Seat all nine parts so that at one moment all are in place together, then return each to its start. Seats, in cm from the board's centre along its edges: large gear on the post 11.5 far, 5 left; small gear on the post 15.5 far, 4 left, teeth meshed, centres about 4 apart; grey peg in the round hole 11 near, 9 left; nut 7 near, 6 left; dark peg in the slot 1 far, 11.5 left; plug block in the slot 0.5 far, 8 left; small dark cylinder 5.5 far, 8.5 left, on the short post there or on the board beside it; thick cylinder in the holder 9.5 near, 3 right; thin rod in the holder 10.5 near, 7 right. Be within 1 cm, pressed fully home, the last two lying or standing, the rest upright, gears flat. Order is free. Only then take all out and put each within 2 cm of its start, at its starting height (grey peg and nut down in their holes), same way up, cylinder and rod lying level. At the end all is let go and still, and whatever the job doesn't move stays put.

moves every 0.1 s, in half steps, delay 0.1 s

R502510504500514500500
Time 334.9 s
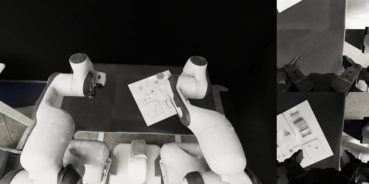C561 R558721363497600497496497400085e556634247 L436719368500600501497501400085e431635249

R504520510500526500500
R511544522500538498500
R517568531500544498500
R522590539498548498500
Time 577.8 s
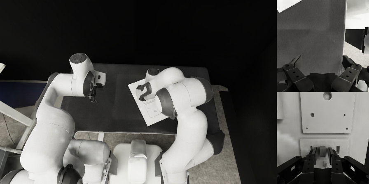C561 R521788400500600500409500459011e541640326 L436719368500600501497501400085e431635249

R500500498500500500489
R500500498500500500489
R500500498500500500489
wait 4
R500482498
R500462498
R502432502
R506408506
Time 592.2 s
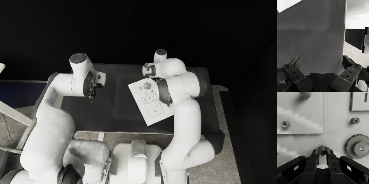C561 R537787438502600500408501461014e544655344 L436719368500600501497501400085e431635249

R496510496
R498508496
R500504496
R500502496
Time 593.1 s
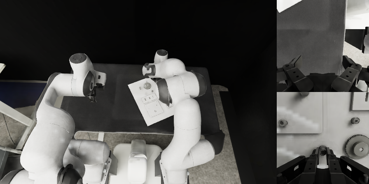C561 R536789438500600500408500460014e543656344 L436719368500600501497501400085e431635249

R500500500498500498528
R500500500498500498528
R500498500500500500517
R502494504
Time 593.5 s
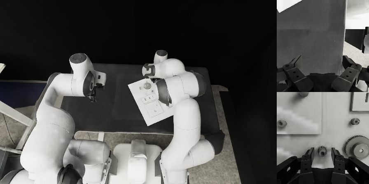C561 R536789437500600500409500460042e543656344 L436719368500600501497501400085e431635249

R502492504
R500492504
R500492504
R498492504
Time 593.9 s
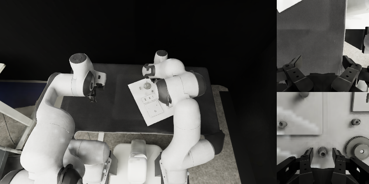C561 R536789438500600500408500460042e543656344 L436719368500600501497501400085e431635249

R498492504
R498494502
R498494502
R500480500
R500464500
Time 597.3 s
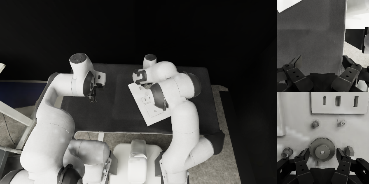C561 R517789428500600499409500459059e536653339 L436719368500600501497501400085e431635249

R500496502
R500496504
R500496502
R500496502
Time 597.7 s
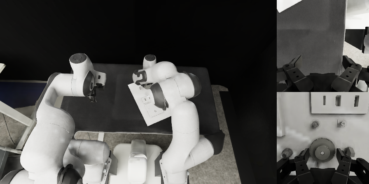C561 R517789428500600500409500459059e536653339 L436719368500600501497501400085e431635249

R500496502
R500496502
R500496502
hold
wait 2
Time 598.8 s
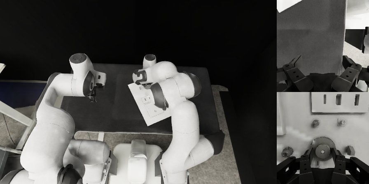C561 R517789428500600500409500459031e536653339 L436719368500600501497501400085e431635249

R500500498500500500469
R502500498500500500469
R500500498500500500469
hold
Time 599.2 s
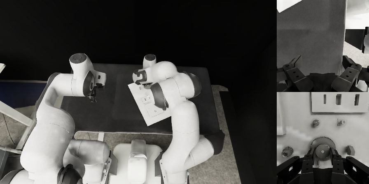C561 R517788429500600500409500459031e537652338 L436719368500600501497501400085e431635249

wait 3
R500480498
R500460498
R500428498
R502402498
R517414511
R531434523
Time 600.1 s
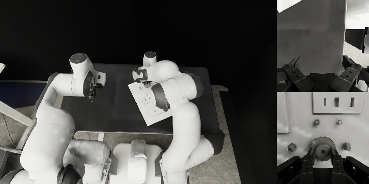C561 R517779429500600500409500459031e538649336 L436719368500600501497501400085e431635249

R573468555
R608494587
R633514618
R644530638
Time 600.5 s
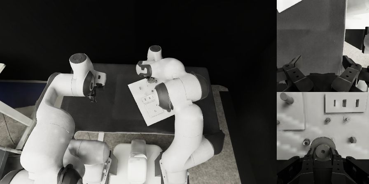C561 R533773439500600501408501462031e543650338 L436719368500600501497501400085e431635249

R614558623
R577582601
R529584567498494502490
R494574540498494504490
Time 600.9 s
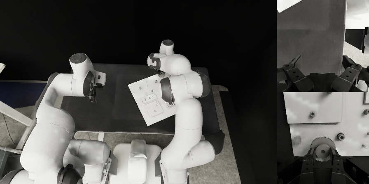C561 R548780450502600500407502462031e547657346 L436719368500600501497501400085e431635249

R477552527498494506490
R477530521500494506490
R481516521502496506490
R485512519502496506490
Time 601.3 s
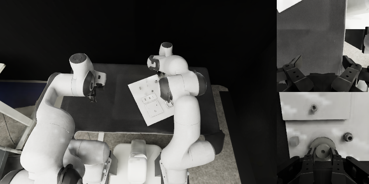C561 R547786451503600499408502461031e547663350 L436719368500600501497501400085e431635249

R487512517502496506490
R487516515502496506490
R487518515502496506490
R487520515502496506490
R487520517502496506490
R487518517502496506490
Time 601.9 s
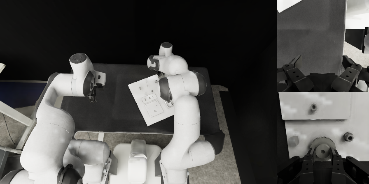C561 R547787451503600498408502461031e547663350 L436719368500600501497501400085e431635249

R485518519502496506490
R485516519504496506490
R485516519504496506490
R485516519504496506490
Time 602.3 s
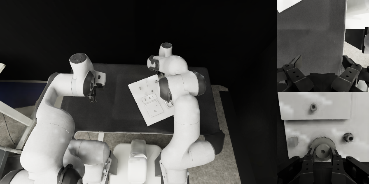C561 R547787451503600499408502461031e547664350 L436719368500600501497501400085e431635249

R487514517502496506490
R487514517502496506490
R487514517502496506490
R489512515502496506490
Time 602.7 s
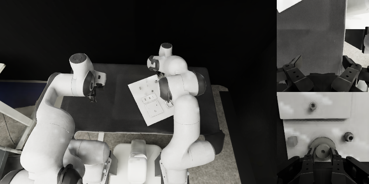C561 R546788452501600499408501461031e547664351 L436719368500600501497501400085e431635249

R493510512
R496506506
hold
hold
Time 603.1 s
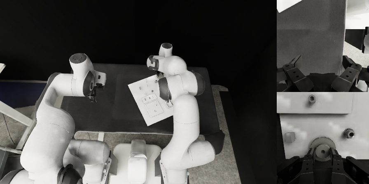C561 R545789454500600500409500459031e547666352 L436719368500600501497501400085e431635249

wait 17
R500500498
hold
R500500500500500498528
R500500500500500498528
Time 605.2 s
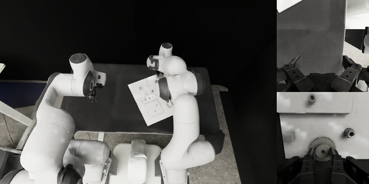C561 R545789454500600500409500459035e546666352 L436719368500600501497501400085e431635249

R500500500500500498528
R500498500500500500520
R500488506502502500507
R502482508
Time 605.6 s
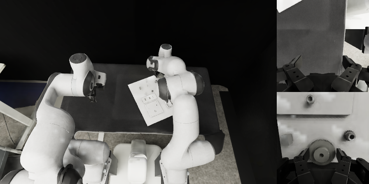C561 R545791453500600499409500459059e546667352 L436719368500600501497501400085e431635249

R500482508
R500484506
R498486504
R498490502
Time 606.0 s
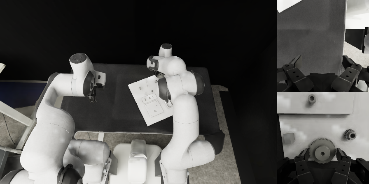C561 R546790454500600500409500459059e546666352 L436719368500600501497501400085e431635249

R498494500
hold
R500486496
R500470496
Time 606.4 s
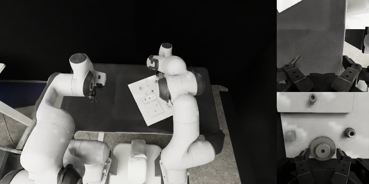C561 R545788454500600501409500460059e546665351 L436719368500600501497501400085e431635249

R495436486
R493408474
R486388447
R480380417
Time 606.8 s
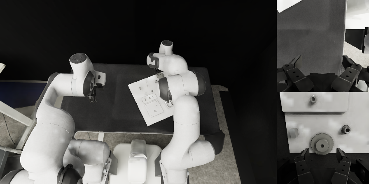C561 R544776454499600501408499460059e546658346 L436719368500600501497501400085e431635249

R475380391
R474382373
R474386365496498496500
R478386363496498494500
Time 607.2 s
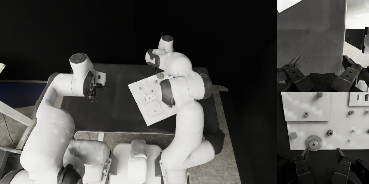C561 R538761442498600501408498460059e546646335 L436719368500600501497501400085e431635249

R480390369498498494500
R482392377498498494500
R490420400
R496446422
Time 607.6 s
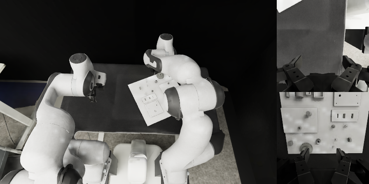C561 R533743425497600500408497460059e549635318 L436719368500600501497501400085e431635249

R506480450500498494500
R513502471500498494500
R513512483500500492500
R514514493500500492500
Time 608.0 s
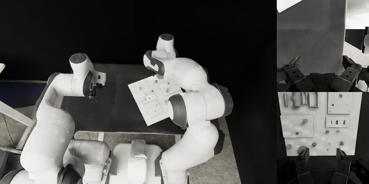C561 R533741421497600499408497460059e550632312 L436719368500600501497501400085e431635249

R512510497502498492500
R510506500502498494500
R510506502502498494500
R510506502502498494500
R510504502502498494500
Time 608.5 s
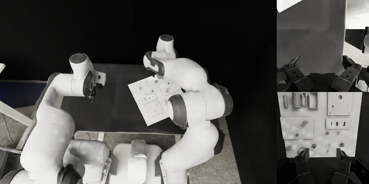C561 R533741420498600499408497460059e550632312 L436719368500600501497501400085e431635249

R508504502
R506504502
hold
hold
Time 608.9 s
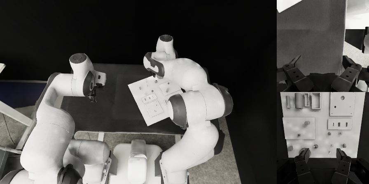C561 R534742420500600499409500460059e550632312 L436719368500600501497501400085e431635249

hold
hold
hold
hold
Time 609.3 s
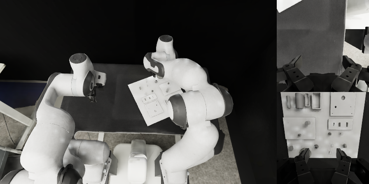C561 R534742420500600500409500460059e550632312 L436719368500600501497501400085e431635249

hold
hold
hold
hold
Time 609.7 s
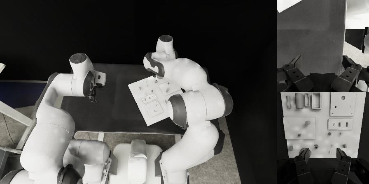C561 R534742420500600500409500460059e550632312 L436719368500600501497501400085e431635249

hold
hold
hold
hold
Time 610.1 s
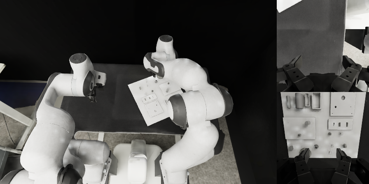C561 R534742420500600500409500460059e550632312 L436719368500600501497501400085e431635249

done
